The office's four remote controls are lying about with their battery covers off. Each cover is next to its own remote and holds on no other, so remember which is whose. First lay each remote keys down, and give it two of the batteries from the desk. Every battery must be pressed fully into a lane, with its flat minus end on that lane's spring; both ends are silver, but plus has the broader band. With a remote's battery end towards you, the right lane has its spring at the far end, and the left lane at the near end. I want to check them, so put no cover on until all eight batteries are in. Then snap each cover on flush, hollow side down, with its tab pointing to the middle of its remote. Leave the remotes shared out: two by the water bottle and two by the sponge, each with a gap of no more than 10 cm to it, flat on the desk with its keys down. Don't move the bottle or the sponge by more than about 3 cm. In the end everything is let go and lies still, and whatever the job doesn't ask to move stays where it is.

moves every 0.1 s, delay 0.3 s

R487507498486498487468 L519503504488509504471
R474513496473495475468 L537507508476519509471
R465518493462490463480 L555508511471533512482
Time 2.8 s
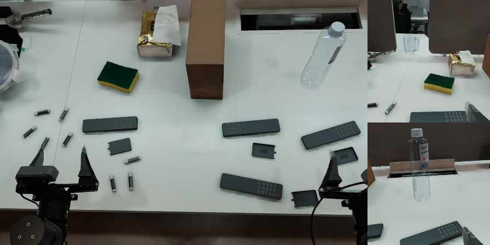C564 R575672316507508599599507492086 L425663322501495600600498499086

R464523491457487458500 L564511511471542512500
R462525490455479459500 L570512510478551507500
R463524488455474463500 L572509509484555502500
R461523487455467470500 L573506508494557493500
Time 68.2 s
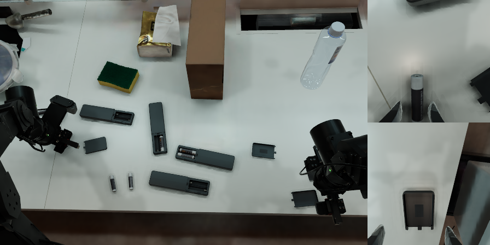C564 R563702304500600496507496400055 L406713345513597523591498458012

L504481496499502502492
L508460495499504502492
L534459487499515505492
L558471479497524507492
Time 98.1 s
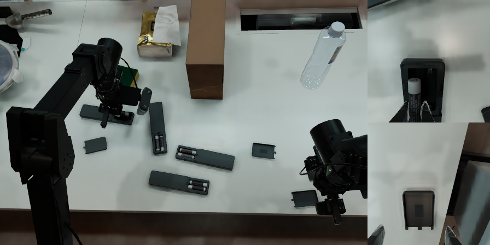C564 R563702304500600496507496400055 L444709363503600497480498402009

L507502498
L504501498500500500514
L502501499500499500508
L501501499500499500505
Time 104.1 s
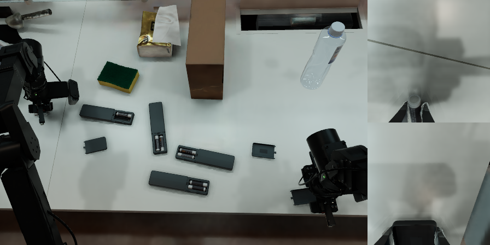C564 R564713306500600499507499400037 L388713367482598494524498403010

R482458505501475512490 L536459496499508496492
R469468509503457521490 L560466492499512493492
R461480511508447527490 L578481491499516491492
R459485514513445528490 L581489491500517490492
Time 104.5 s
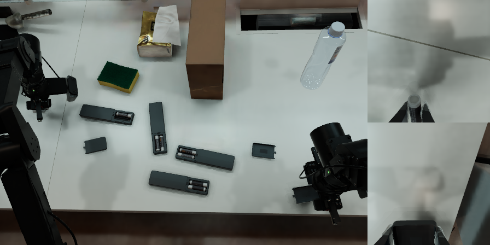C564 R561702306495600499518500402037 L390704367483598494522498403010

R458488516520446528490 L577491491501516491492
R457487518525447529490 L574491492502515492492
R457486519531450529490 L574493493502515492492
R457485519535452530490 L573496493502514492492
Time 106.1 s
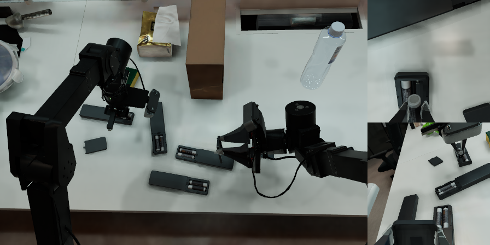C564 R504685326401514508511523597037 L449704358503600497480498402010

R499493500505499502490
R500497498
R500497498
R500497498
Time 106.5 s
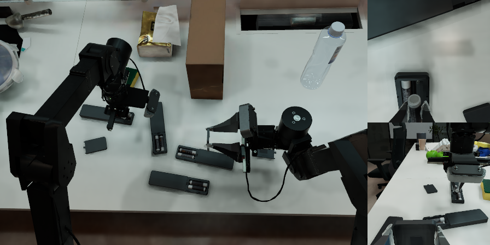C564 R501682328400503508508504600037 L449704358503600497480498402010

R500497499
hold
hold
hold
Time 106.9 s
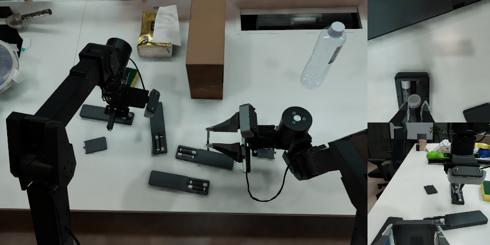C564 R501682328400502507507503600037 L449704358503600497480498402010

hold
L500507501
L499514501
L499516501
L499516500
L498511500
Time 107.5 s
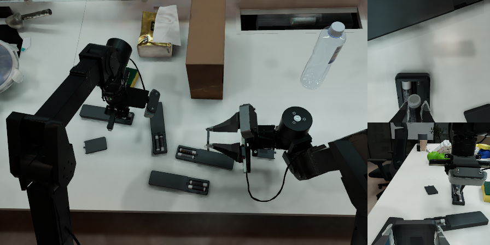C564 R501682327400502507507503600037 L449705359503600498480499402010

L497508500
L495505501
L493504500
L492504500
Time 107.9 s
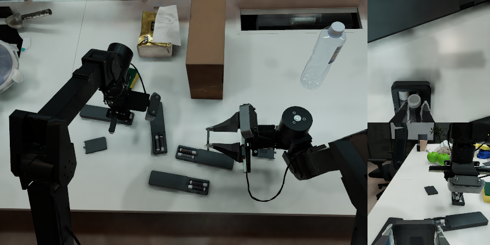C564 R501682327400502507507502600037 L449708359503600498480499402010

L493504500
L496503500499500500514
L498503500499500500508
L499504499499500500505
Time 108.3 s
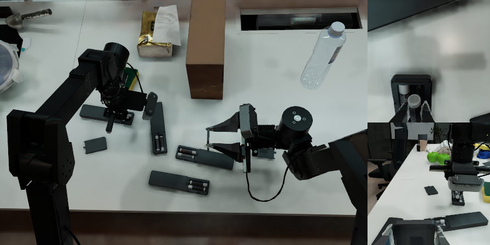C564 R501682328400502507507502600037 L447709359503600498480499402010

L499503499
L499503500
L499503499
L499503499
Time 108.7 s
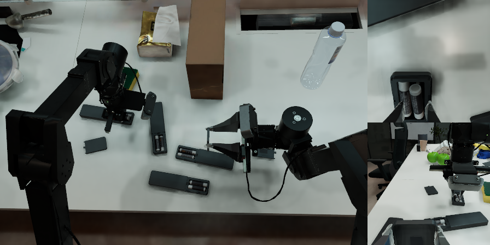C564 R501682328400502507507502600037 L446709359503600498480499402017

L498496500
L497489500
L497489500500500500484
L497494499500500500484
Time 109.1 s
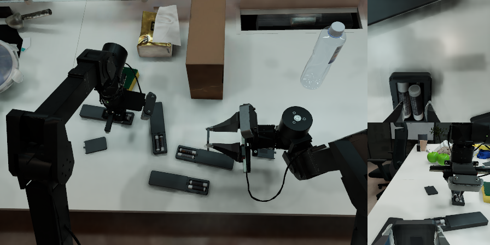C564 R501682328400502507507502600037 L446709359503600498480499402017

L498501500500500500494
L499506500
L500510500
L500512500
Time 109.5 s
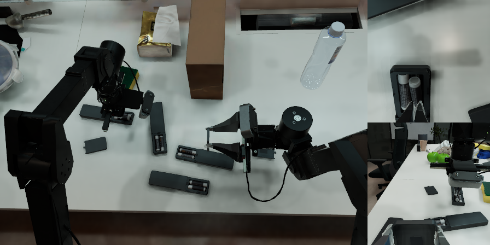C564 R501682328400502507507502600037 L445707359503600497480498402000

L500512501
L500512501
L500508501
L500507501
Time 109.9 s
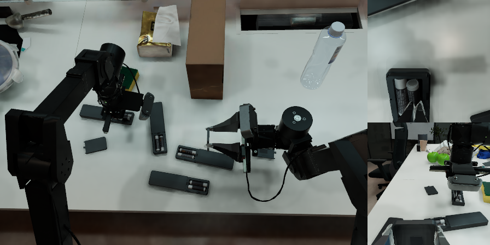C564 R501682328400502507507502600037 L445710359504600497480498402000

L500507501
L500507501
L500507501
L500507501
L500507501
L500507501
L505486498500499496500
L511464495500499491500
L537458480499497468540
L558460468499495448540
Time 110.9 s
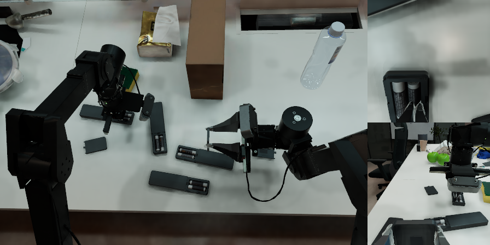C564 R501682328400502507507502600037 L445710359504600497480498402000

L572472461496494436540
L576477463496494433527
L576475466496495433513
L573471468496496433505
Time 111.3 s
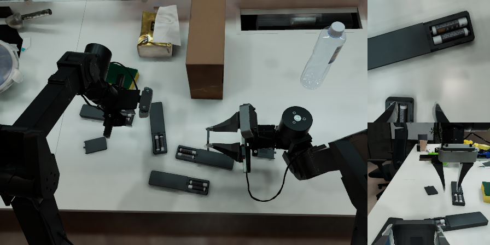C564 R501682328400502507507502600037 L462697347554584494486502401043

L558474477498497445500
L533476489501500467500
L523479500502499477500
L517484493499501481500
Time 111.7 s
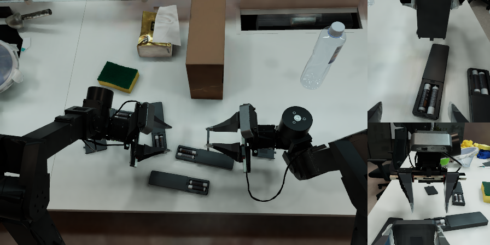C564 R501682328400502507507502600037 L487691333598521495495497400056

L511486492500501488500
L504486495501501494500
L501493500
hold
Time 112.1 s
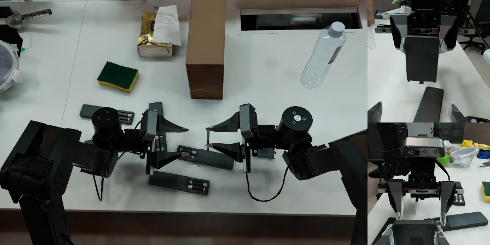C564 R501682328400502507507502600037 L493686331600498495495498400056

hold
hold
hold
hold
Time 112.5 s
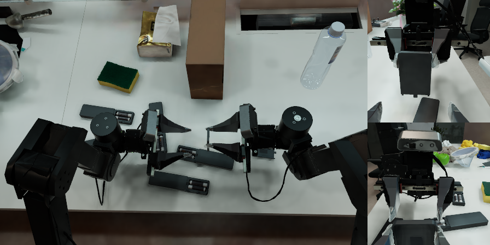C564 R501682328400502507507502600037 L494685331600496495495498400056

hold
L511503500
L522506500
L528505501
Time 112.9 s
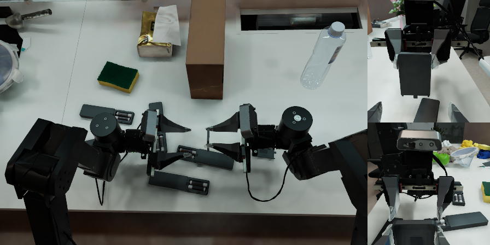C564 R501682328400502507507502600037 L494684331600496495495498400056

L527502501
L519500502
L511500501
L505500501500500500472
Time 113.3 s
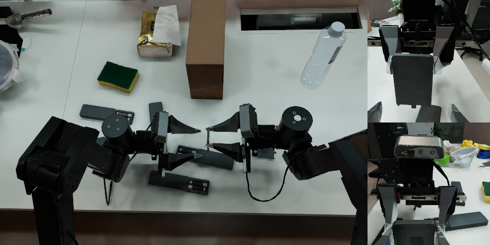C564 R501682328400502507507502600037 L502686330600496495495498400056

L502501501500500500472
R500501500500500500507 L501501500500500500483
L500500499500501500492
R500500501500501500520 L500500499500500500492
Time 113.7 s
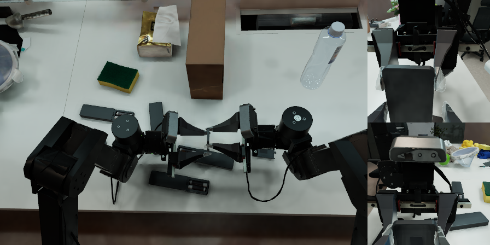C564 R501682327400502506506503600037 L505686331600496496496498400037

R500500501500501500519 L500500499500501501492
R520504501499501490511 L486501496501500508490
R540507501498500479500 L472502494502500515490
R544517503495501461500 L475506489504501529490
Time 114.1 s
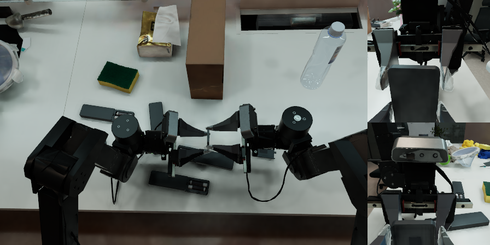C564 R501682328400502507507503600054 L505687330600497496496498400037

R527521494493499467500 L487511487502502526490
R526527488491498455500 L492515478502503537490
R533526493492500444500 L492516475503503547490
R539524496493501434500 L491512472505504556490
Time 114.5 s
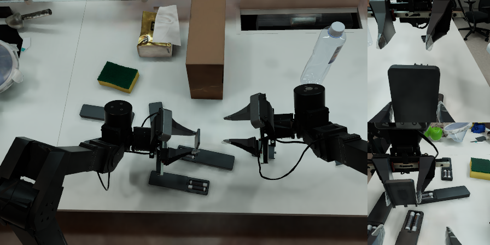C564 R513683331407535510511502599054 L498686329598522497496501400037

R541527494492503433500 L488515471504505558490
R543528494492505433500 L485515472502504559490
R534532494493505451500 L484515475501504556490
R525534494495504468500 L482517476501503555490
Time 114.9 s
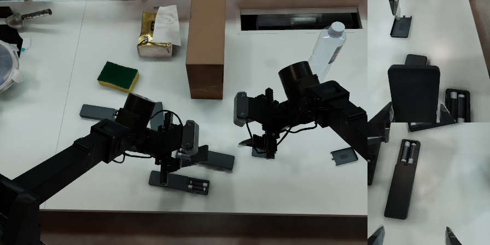C564 R525691332455589507514500599054 L497692320566575497489505401037

R514522495497503485500 L483523483500501538490
R506509496498501494500 L486527491500500521490
R500501496 L491517498500498508490
R500501496 L496506500
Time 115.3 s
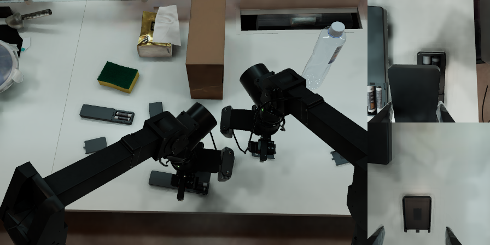C564 R535701331502600502517498598054 L494699312509600498479500402037

R500501496
R500501496 L498499500
R500501497 L498499500
R500501497 L498499500
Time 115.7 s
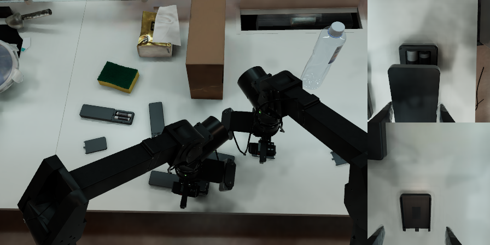C564 R535701331502600502517497598054 L492704312503600498481499402037

L498499500
L498499499
hold
hold
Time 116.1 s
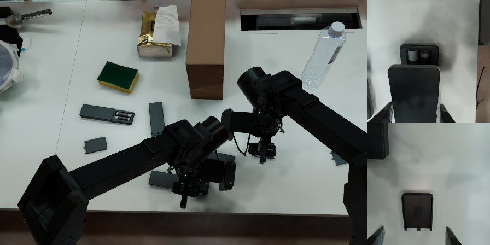C564 R536702330503600501517498598054 L492704312502600498481499402037

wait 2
L504507499
L509515498
L507516499
L504514499
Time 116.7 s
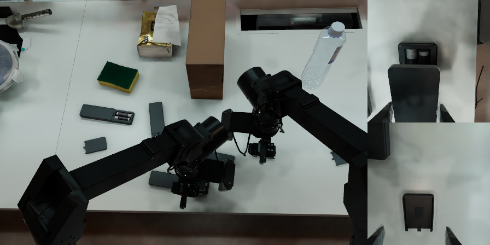C564 R535701330502600501517499598054 L492704312502600498482499402037

L501507500
L501505500
L501504500
L501504500
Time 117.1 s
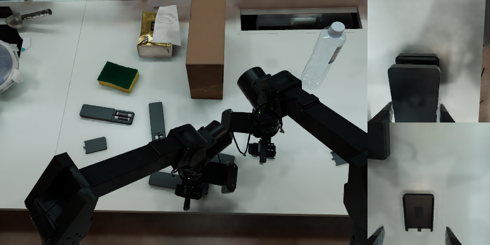C564 R535702330502600501517499598054 L493708311502600499482499402037

L500505499
L500506499
L500505499500499500514
L501503500500499500514
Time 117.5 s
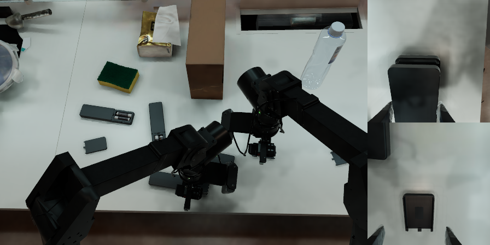C564 R535702330502600501517499598054 L493709311502600499482499402037

L501502500500500500511
L500501500
L500487500
L500474500
